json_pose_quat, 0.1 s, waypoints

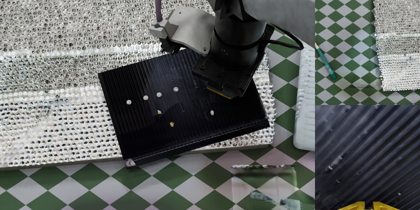R 319 -77 43, -2 0 -100, 88 -47 -2, 5. L 267 278 318, 46 2 -89, 2 -100 -1, 94. Camera 8 5 718, 38 1 -93, 0 -100 -1
{"right": {"position": [0.319, -0.077, 0.043], "rotation": [0.008, -0.858, -0.514, 0.008], "gripper": 0.005}, "left": {"position": [0.267, 0.278, 0.318], "rotation": [0.006, -0.972, -0.011, -0.236], "gripper": 0.094}}

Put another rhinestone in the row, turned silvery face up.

{"right": {"position": [0.331, -0.070, 0.073], "rotation": [0.038, -0.834, -0.548, -0.048], "gripper": 0.001}, "left": {"rotation": [0.006, -0.972, -0.010, -0.237]}}
